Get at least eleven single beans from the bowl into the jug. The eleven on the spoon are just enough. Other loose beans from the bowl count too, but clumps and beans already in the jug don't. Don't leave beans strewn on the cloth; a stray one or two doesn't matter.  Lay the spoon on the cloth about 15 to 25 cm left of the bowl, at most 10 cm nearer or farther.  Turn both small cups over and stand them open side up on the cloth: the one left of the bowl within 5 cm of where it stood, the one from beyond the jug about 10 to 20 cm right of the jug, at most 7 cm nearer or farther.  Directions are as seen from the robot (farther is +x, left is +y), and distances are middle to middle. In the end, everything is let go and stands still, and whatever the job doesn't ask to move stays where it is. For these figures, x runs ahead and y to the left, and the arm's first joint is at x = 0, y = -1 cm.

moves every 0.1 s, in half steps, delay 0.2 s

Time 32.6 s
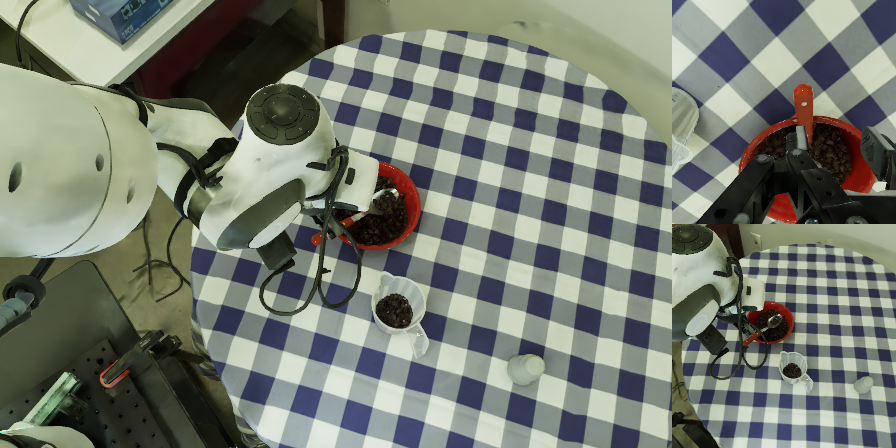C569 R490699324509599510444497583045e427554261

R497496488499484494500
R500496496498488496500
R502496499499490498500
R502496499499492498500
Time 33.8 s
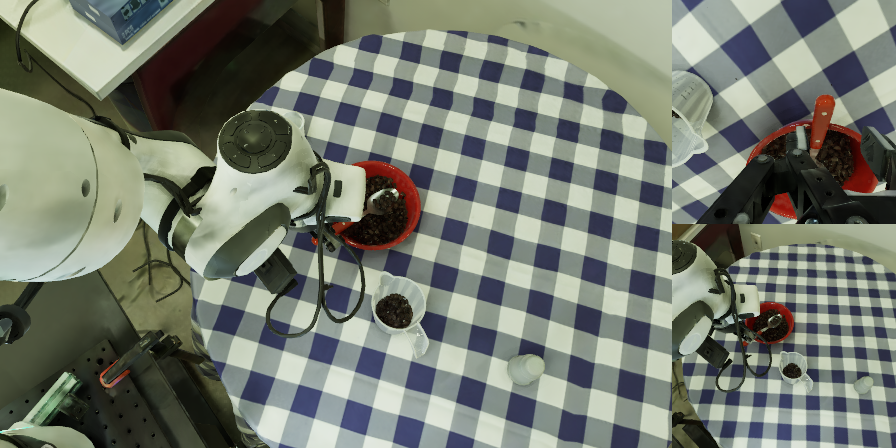C569 R489699321513599511436500577045e426553260

R505538502
R506542504
R509552505
R512556508
R513554510
R515546511
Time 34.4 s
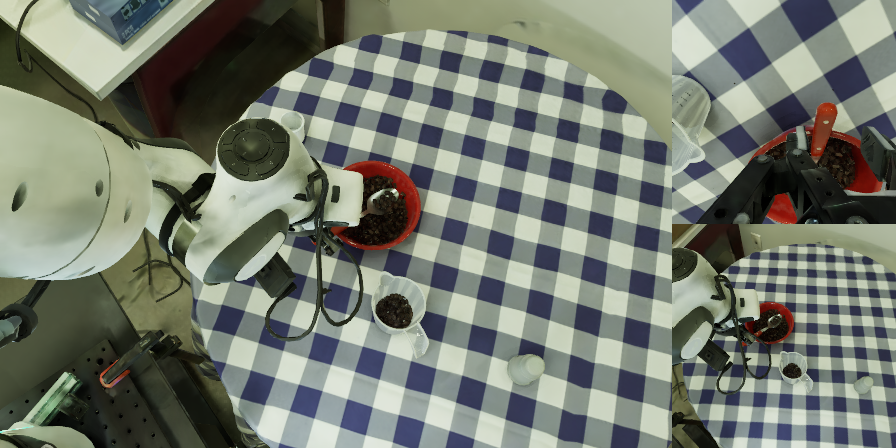C569 R489703321514598511436500577045e427555262

R516542513
R519538514
R519536514
R517534514
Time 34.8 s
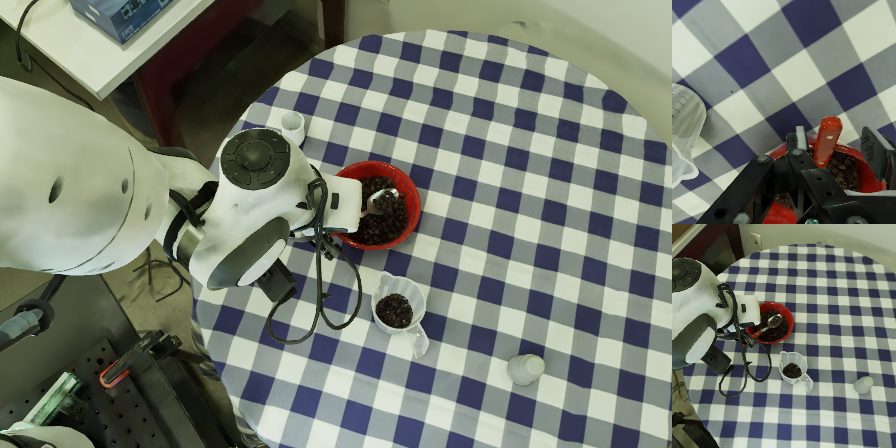C569 R489707321514598511436500577045e430557264

R516534513
R516532513
R515528511
R514524512
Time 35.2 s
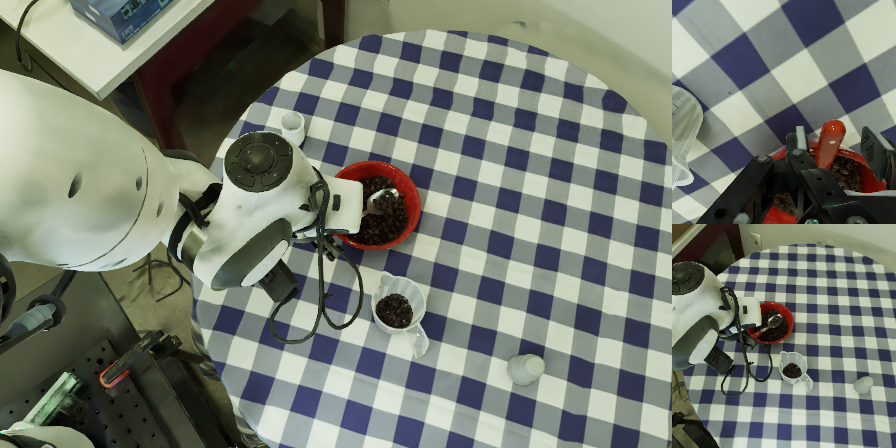C569 R489710321514598511436501577045e431558266

R514520512
R513518510
R513518510
R513518510
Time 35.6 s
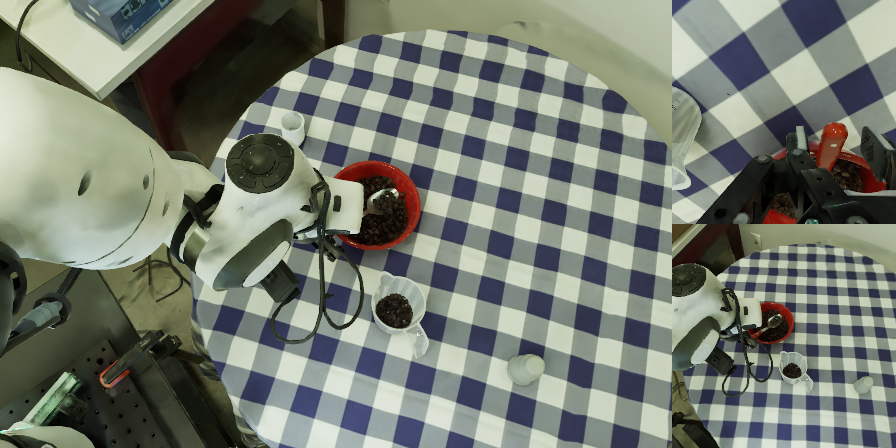C569 R490710321514598511436501577045e432559267

R512516508501502502460
R509514507501502502460
R504508505501502502460
R500502504501502502467
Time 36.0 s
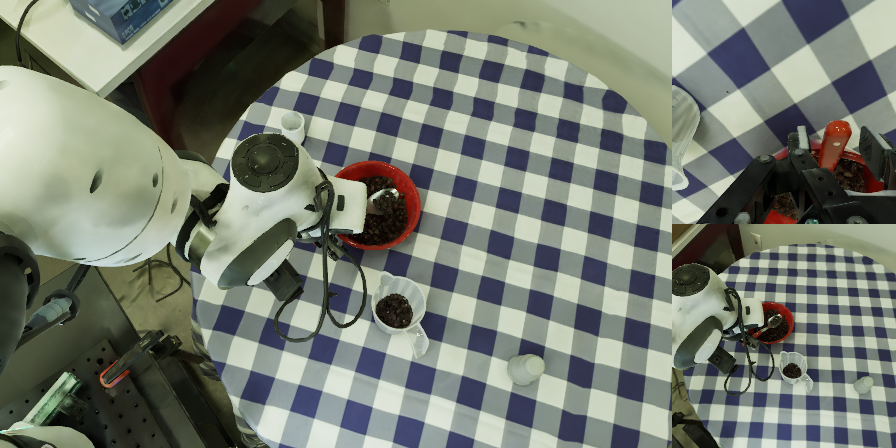C569 R491712322513599510436501577033e433560267

R497498503501500502476
R496496502500500500483
R497496499500500500483
R497496499500500500483
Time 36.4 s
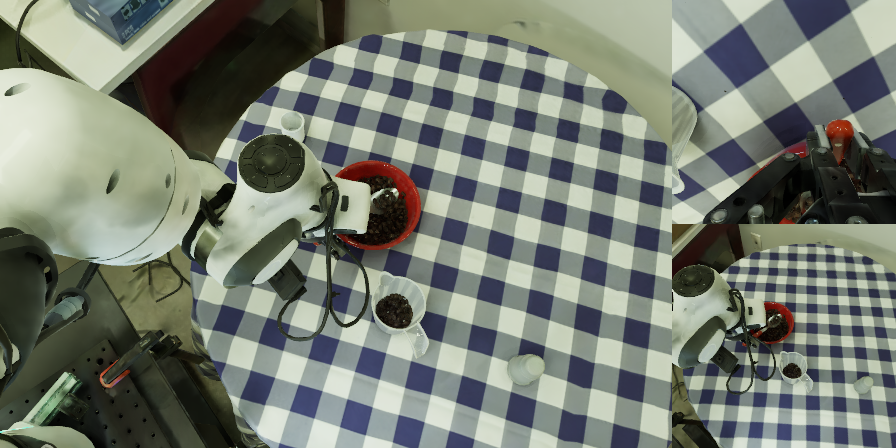C569 R491713323513599511436500577017e434561268

R497496499
R497496499
R497496499
R497496499
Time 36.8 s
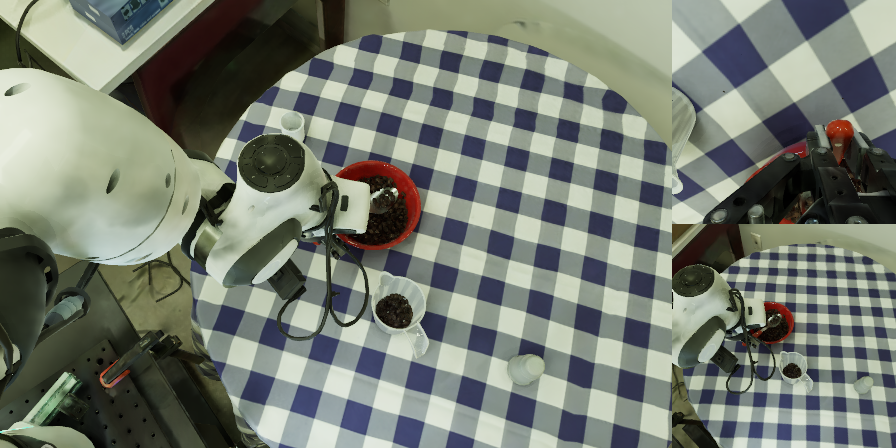C569 R491713323513599511437500577017e434561268

R497496499
R497496499
R497496499
R497496499
R497496499
R497496499
R497496499
R498496496
R498498496
R498500494
R498500494
R498500496
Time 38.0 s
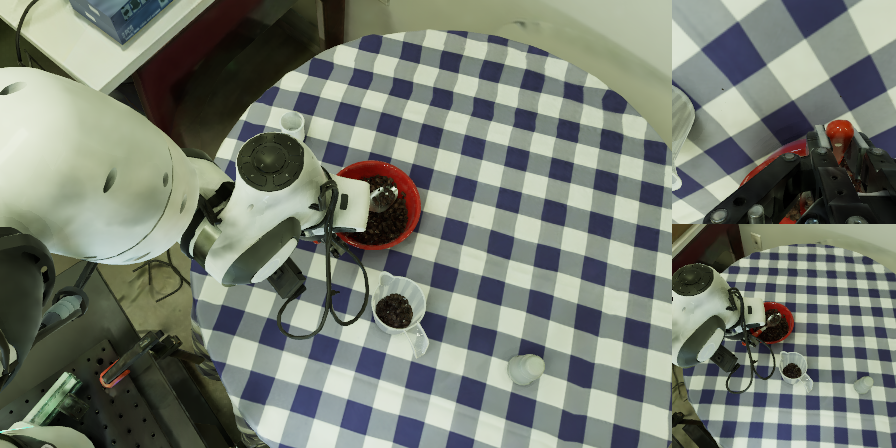C569 R491712323513599511436500577017e434561268

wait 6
R500492500
R499484498
R499462498
R496444495
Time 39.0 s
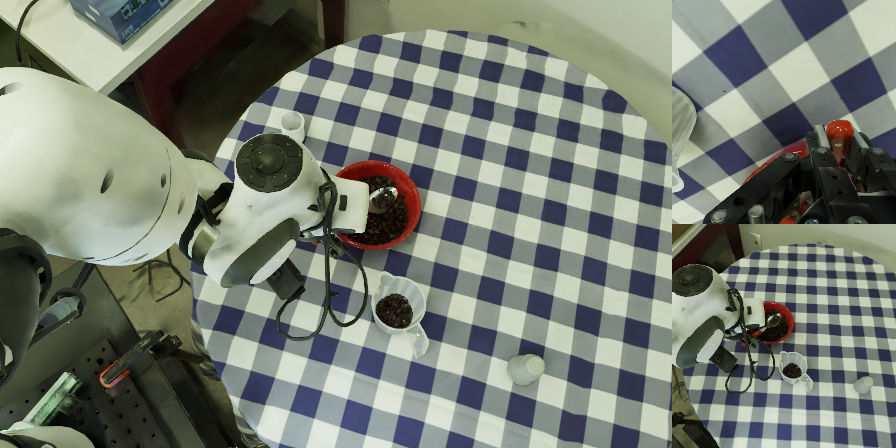C569 R491712323513599511436500577017e433560267

R495422493
R492410492
R490404482498504501490
R487404475499506503490
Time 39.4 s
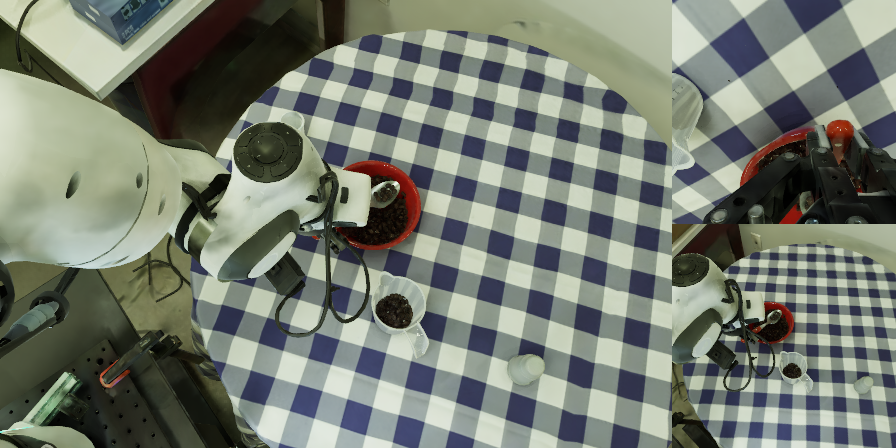C569 R491704323513599511437500577017e429556262

R484414457497512503490
R480424443498520505490
R478444429497528508490
R476458419497534508490
